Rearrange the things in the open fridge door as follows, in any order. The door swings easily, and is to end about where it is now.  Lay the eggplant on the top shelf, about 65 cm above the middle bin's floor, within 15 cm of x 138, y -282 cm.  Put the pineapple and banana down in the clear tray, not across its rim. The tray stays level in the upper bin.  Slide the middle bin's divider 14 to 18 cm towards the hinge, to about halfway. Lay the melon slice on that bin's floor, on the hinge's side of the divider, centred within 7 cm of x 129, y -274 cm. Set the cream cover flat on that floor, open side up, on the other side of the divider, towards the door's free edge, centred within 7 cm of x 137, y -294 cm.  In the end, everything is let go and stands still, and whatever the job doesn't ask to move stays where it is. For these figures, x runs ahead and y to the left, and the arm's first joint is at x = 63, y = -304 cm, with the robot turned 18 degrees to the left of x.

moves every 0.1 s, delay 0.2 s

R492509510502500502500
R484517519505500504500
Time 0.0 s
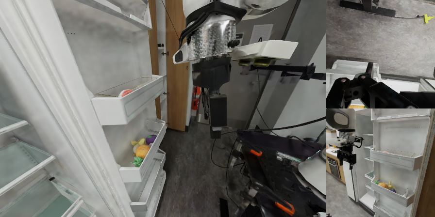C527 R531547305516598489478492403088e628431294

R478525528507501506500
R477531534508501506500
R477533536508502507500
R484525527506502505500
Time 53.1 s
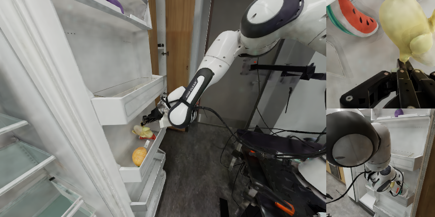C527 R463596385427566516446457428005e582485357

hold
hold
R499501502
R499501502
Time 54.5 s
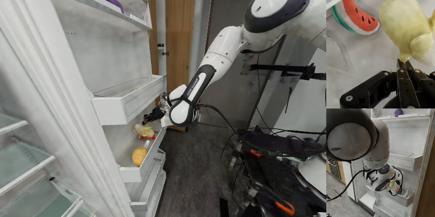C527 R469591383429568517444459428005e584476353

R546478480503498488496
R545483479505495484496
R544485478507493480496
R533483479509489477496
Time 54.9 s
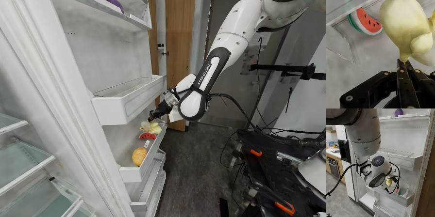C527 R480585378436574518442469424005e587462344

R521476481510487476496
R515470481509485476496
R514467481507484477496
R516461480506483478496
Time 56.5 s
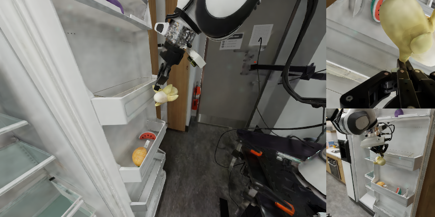C527 R490527356455587518507524403004e619432299

R482437482508473507496
R475447484509474507496
R468456486510475508496
R459475490511477508496
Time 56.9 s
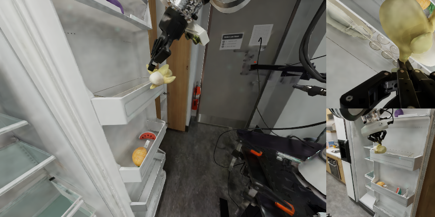C527 R484506350442580512531535412004e625431296

R451490494512480508496
R451501499511484507496
R446509501512486507496
R443511502513486507496
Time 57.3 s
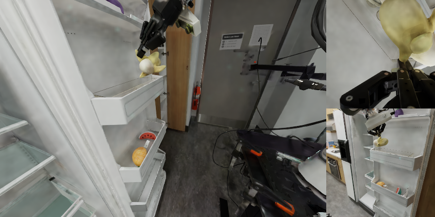C527 R476500348434575508543546422004e622431298

R444509502512487507496
R443511501513487507496
R442512501513488507496
R447511500512490506496
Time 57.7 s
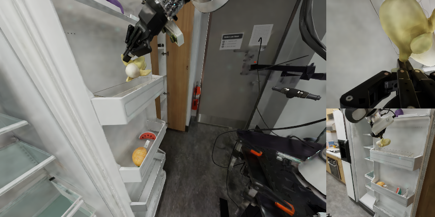C527 R463504348428569508548558434004e612433301

R448517497510491505496
R449523495509492504496
R451525494507493503496
R463532495501496500496
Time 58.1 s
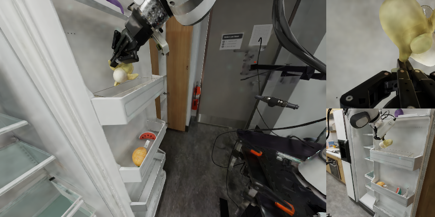C527 R450509347424565508551567446004e600437304

R474534497496498497496
R483532499494500496496e475514504
R490527498492501495496e482510502
R495521495490501495496
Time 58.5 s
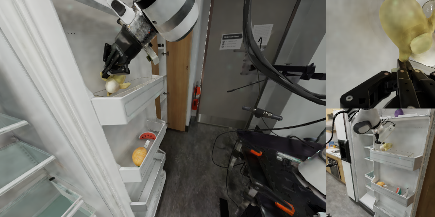C527 R445518347426566506554565447004e593440306

R497516494490502495496
R497511494492502496496
R495510494492502495497
R493511493492501494497
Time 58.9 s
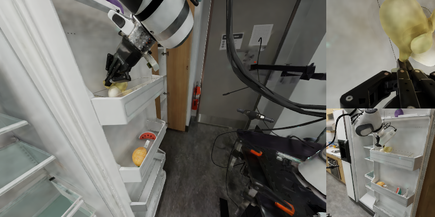C527 R446524347429570503555558440004e590442306

R492513494491501493496
R492511495493501494496
R491511497494501494496
R489512497494501493496
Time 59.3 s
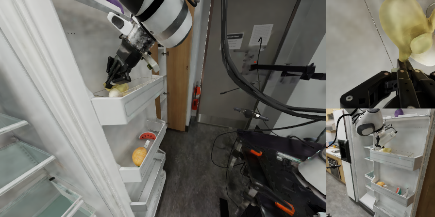C527 R446526346432573499557551436004e590442306

R490510496495500494496
R491508497497500496496
R492506497498500497496
R493505497
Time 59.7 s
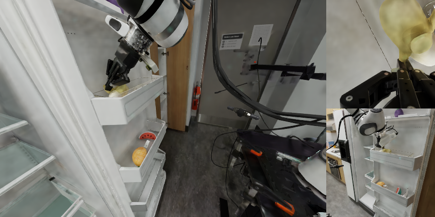C527 R445527346435576496558546433004e588443307

R494504497
R494504497
R495504498
R496503498
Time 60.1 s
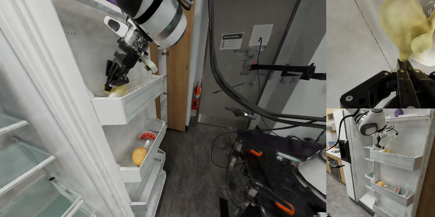C527 R444528345436576495558545432004e587444307

R498502499
R499501500
hold
hold
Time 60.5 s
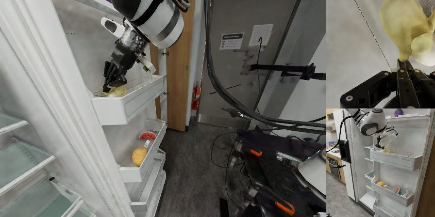C527 R443529345436577495559544432004e586444307

hold
hold
R501500500500500500528
R501500500500500500528
R501500500500500500525
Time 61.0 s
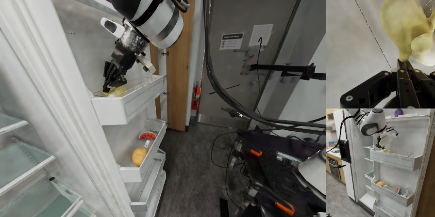C527 R443529345436577495559544432006e586444307

R501500500500500500516
R501500500500500500507
hold
hold
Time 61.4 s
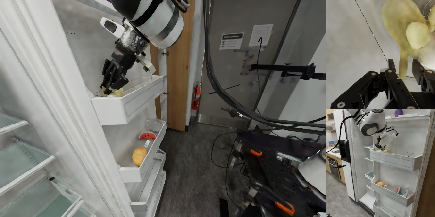C527 R443529345436577495559544432032e586444307

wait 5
R509494502500502500500
R517488505499504501500
R529481508499507501500
R539475508498508501500
R548473508498510501500
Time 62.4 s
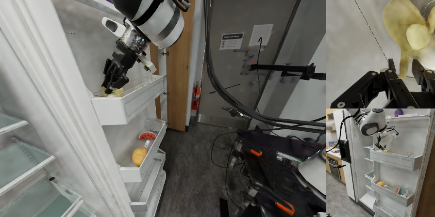C527 R445527347436577496557544430032e589443307

R553474506497511500500
R552477505498511500500
R554482504497512499500
R554485504497512498500
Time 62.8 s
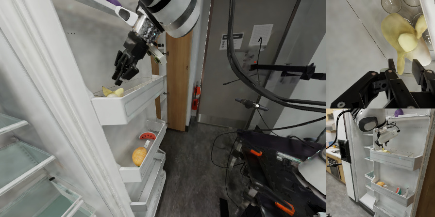C527 R458519351437577500549541423032e600437305

R555487504497513498500
R543490501498510499500
R543496502498511499500
R544501504498513498500
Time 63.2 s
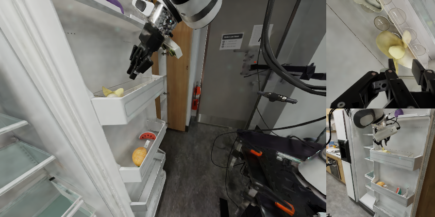C527 R470517354439579504542537417032e610434303

R549506508499515497500
R549512511500516496500
R546517511500517496500
R541519509500516496500
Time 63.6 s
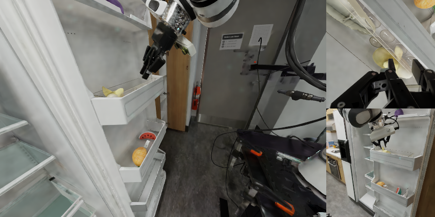C527 R485520357446583511531532410032e618432302

R534524511500516496500
R529528513501516496500
R524529515501516496500
R515532518501515497500
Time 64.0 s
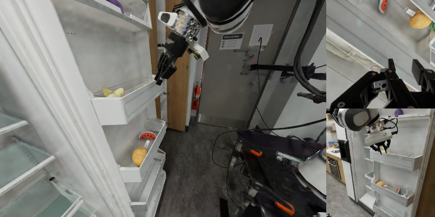C527 R495528361454587518519529406032e621431301

R506535520501513497500
R498538523501513497500
R493530518500509498500
R490530519500509499500
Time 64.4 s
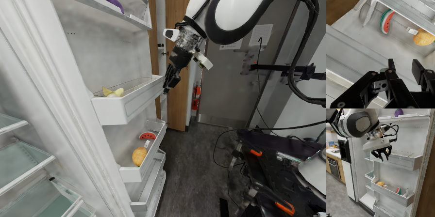C527 R501539366463590524507529405032e618432302

R488530521500509499500
R489534525500510499500
R488527520500508500500
R487529522499507501500
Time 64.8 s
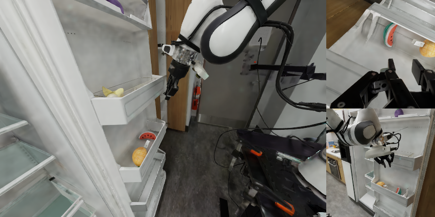C527 R503549371470591527499528404032e611434307

R487531524499508502500
R487535528499509502500
R488528523500507502500
R485530524500506504500
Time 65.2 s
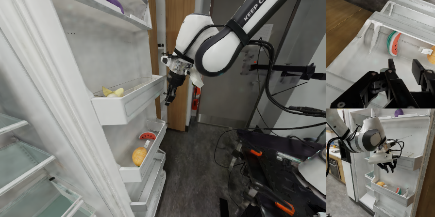C527 R503559377474592528491526404032e604437312

R483531524500506506500
R482535527500507507500
R484529522501506506500
R482531523501506509500
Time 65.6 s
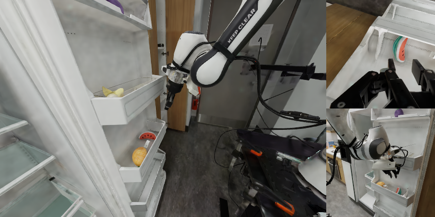C527 R502570385474592529482525405032e595442318

R481532524501506512500
R480536526501507514500
R484528521501505511500
R484530523501506512500
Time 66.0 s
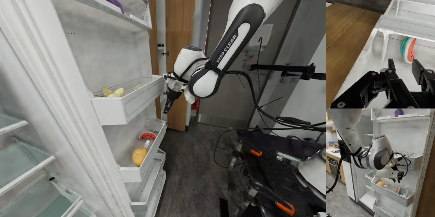C527 R500580390467589531474523406032e588448323

R483531525501507515500
R484530526501507515500
R485536527500507515500
R483540527499507515500
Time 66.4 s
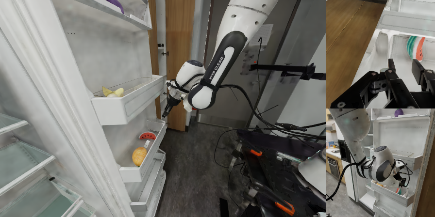C527 R498589396460585534466520408032e581457330

R483530521499505512500
R478531520498504509500
R474529519498504506500
R475521515499503505500
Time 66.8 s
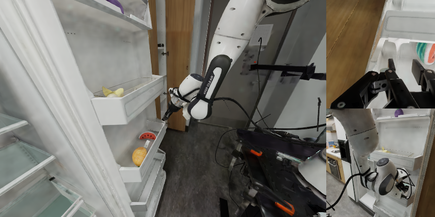C527 R496599402455582534461516409032e576467337

R475521513499502503500
R476520511498502501500
R479517509
R480516509498501499500
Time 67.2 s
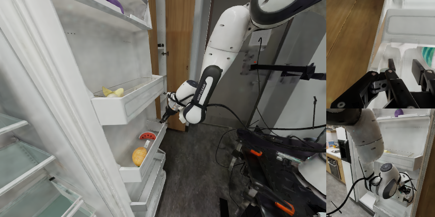C527 R491606405454582534460515410032e574473341

R482514508498501498500
R484513507
R486511506498501499500
R487511504
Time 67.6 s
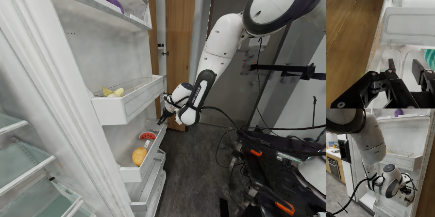C527 R488609406457584533460515409032e572477342

R488511503498501499500
R490509503
R490508503
R490509503499501500500
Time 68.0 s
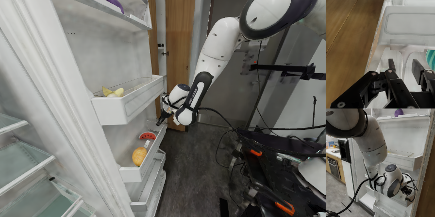C527 R486612407458585532460515409032e571480343

R491508502
R492506501
R493504500
R493503499
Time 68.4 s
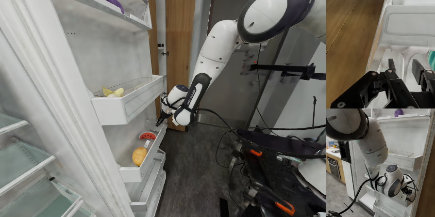C527 R486613408459585532460515410032e571481343

R494502499
R494502499
R495502499
R497501500
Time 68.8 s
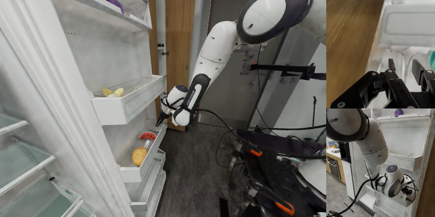C527 R485614408459585532459514410032e570482343

hold
hold
hold
hold
